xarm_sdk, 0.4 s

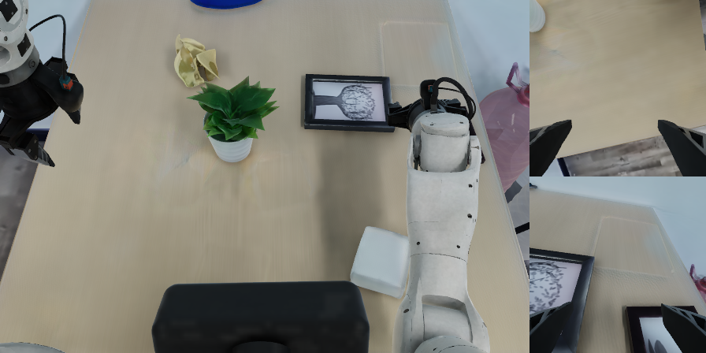R 643 -321 82, 84 -11 -54, -3 -99 15, 79. L 407 317 291, 1 -1 -100, -97 26 -1, 79. Camera -6 -6 847, 53 2 -85, 1 -100 -1
right.set_servo_cartesian([643.3, -320.7, 81.8, 164.0, -56.0, 11.8])
right.set_gripper_position(840)
left.set_servo_cartesian([406.5, 316.9, 291.0, -179.6, -0.2, -105.1])
left.set_gripper_position(839)

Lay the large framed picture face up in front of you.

right.set_servo_cartesian([648.0, -257.2, 63.8, 180.1, -50.0, -3.3])
right.set_gripper_position(847)
left.set_servo_cartesian([406.7, 316.7, 291.1, -179.5, -0.2, -105.0])
left.set_gripper_position(845)
